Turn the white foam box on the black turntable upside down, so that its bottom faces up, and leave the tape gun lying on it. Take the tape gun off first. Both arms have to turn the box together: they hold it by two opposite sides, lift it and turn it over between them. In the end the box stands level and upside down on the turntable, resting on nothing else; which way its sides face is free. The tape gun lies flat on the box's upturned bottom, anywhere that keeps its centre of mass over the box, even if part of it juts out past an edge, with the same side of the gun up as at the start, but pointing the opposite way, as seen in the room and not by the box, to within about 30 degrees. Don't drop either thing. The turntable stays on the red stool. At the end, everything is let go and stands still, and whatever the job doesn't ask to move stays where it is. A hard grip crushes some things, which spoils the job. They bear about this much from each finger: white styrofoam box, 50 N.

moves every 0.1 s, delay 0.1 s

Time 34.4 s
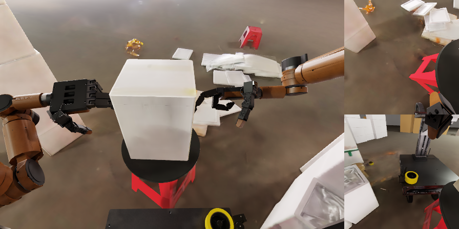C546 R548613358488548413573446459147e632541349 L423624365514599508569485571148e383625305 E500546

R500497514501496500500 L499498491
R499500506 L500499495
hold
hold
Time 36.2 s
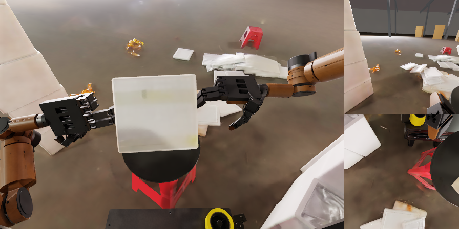C546 R548622369487599490577503436147e639534347 L422622374507551586571437531148e381633286 E500546

R500505511533500501500 L500493509533500501500
R500504511533500501500 L500491507533501501500
R499502511533500502500 L500491506532501502500e487501499
R499501512532500502500 L500490505532500502500
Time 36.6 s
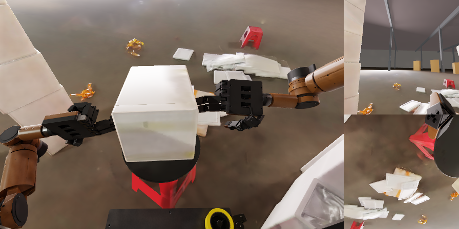C546 R548623375485589542577538448147e641537347 L422617378506500600573432495149e379633283 E500546

R499500512532500502500 L500489503533500502500
R499498512533500502500 L500488502533500502500
R499496511533500502500 L501488501533500502500
R499495510533500501500e485521505 L501488499533501502500
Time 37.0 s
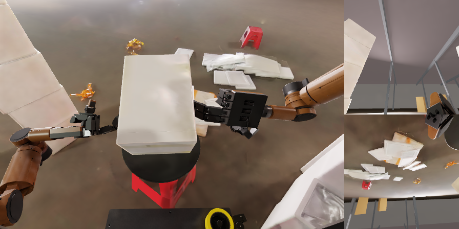C546 R547622381482555582575562475147e639545349 L422612379507449586576447462149e374633287 E500546

R499494509533500501500e483521504 L501488497533501502500
R498492508533499502500 L501487496533500502500
R499491507533500502500 L501489495533500502500
R499491505533500501500 L501490493533500502500
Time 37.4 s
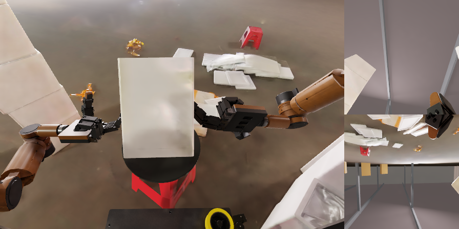C546 R547618385481505598572568510147e633556350 L422606377510413548577476441149e370629296 E500546

R499498503529500501500 L501498493529500502500
R499504502525500501500 L500505493525500501500
R499511501520500501500 L500513495519500501500
R499517500516500501500 L501519496515500501500
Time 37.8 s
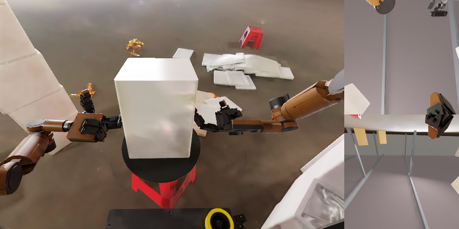C546 R547617387482463591571559538148e628567350 L422606373512401507578505437149e367624306 E500546

R499520500510500500500 L501520498510500501500
R499521500505500500500 L501520500505500501500
R499516499 L500516500
R499512499 L500510501
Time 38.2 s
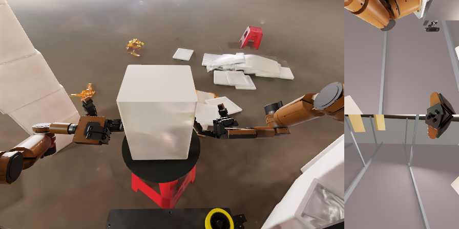C546 R547625387482451585571554546147e624579347 L422615372514401493578515439149e366620312 E500546

R500506500 L500505501
hold
hold
hold
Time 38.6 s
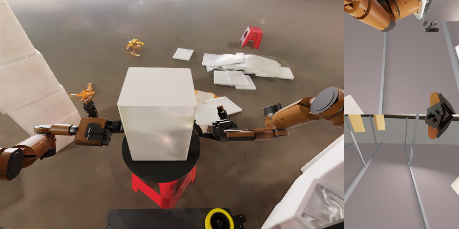C546 R547628386482451585571554546148e623582346 L422617372514401493578515439149e366619314 E500546

hold
R510499500 L491499499
R521499501 L483499499
R535502500499499499500 L467500497
R544503498497499498500 L454499495
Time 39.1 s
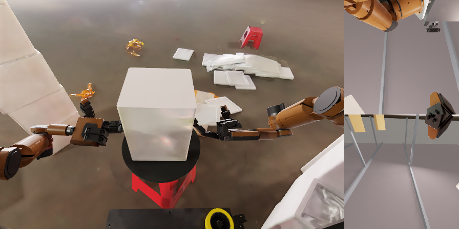C546 R553627387482451585570554546150e626581346 L417617371513401493577515438151e363618314 E500546

R530510483489498491500 L456497482
R513516468481495485500 L461494469
R503517459476493481500 L472497471
R497520453473493479500 L483499481
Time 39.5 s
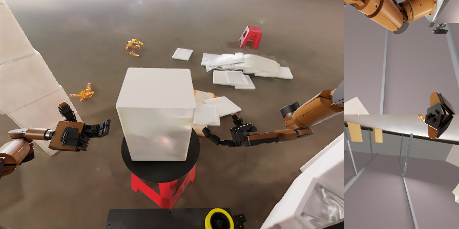C546 R563634377470475592577551539150e634570348 L399615363513401493578515439151e353621306 E500546

R494519451472493479500 L492499491
R491519451473492479500e480454501 L498500498
R489520450473491479500e470461500 Le493497500
R488523447473491478500 Le492497499
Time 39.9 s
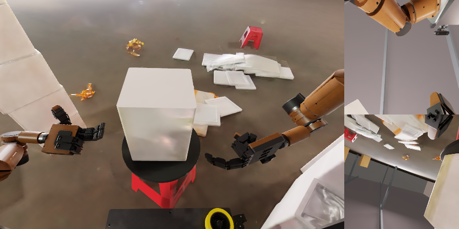C546 R561644355460528587588537528150e630549349 L396615359514401493578515439151e351623302 E500546

R487522446474492478500
R486523445475492478500
R486524445476490476500
R486525445477489475500
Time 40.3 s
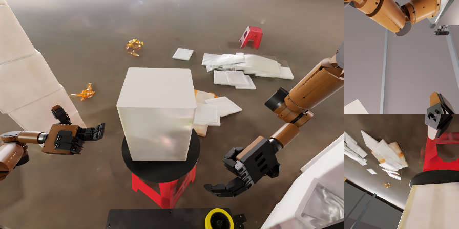C546 R556655331470573562595515528150e611541347 L396615359514401493578515439151e349623302 E500546

R486527445479489475500
R486528444480488474500
R486530447482488476500
R484533449484488478500 Le493497500
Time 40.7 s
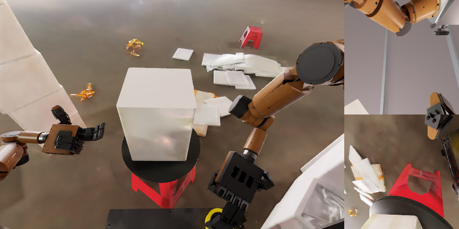C546 R552667308498595531590488542150e586547340 L396615359514401493578515439151e349623301 E500546

R486527464490492486500 Le492496500
R488519478496496495500
R495509490
R499502497
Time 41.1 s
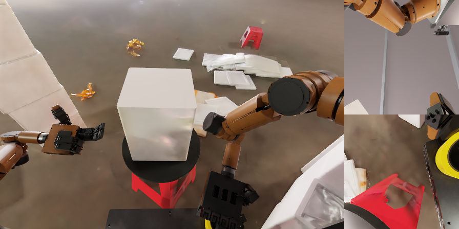C546 R547677294514597519582478553150e573562332 L396615359514401493577515439151e347622301 E500546

hold
hold
hold
hold
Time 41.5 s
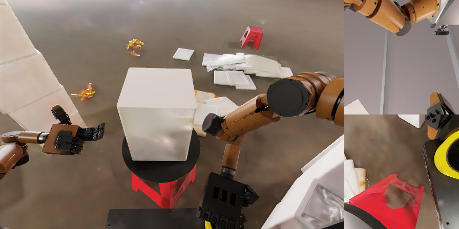C546 R547677294514597519582478553150e573562332 L396615359514401493578515439151e347622301 E500546

hold
R499509503
R499518506
R499526504
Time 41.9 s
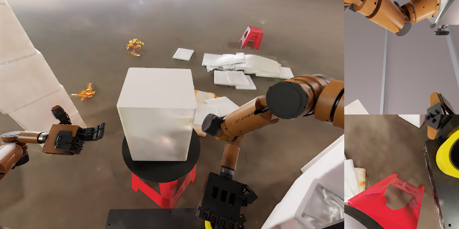C546 R547680295514597519582478553150e573566331 L396615359514401493578515439151e347622301 E500546

R499531503
R500523500
R500514499
R499506499500499499460
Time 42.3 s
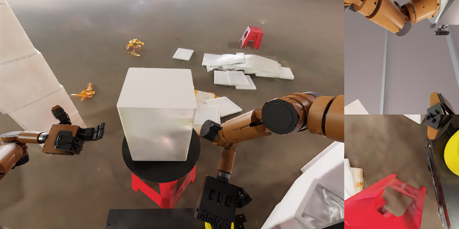C546 R546690296514597519582478553150e574577329 L396615359514401493578515439151e347622301 E500546

R498501497500499499460
R497500497500500500475
R498500497500500500477
R498499498
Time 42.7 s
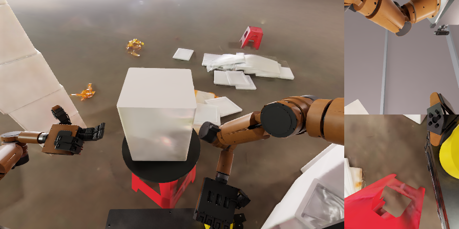C546 R546691295514597519582477553090e573578328 L396615359514401493578515439151e347622301 E500546

R499499499
R500494499
R500488499
R499478501
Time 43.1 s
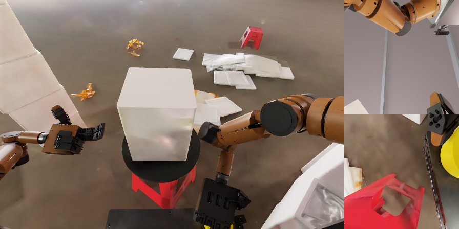C546 R545690294514597519581477553089e573576328 L396615359514401493578515439151e347622301 E500546

R499470501
R500473501
R500480501
R500490501
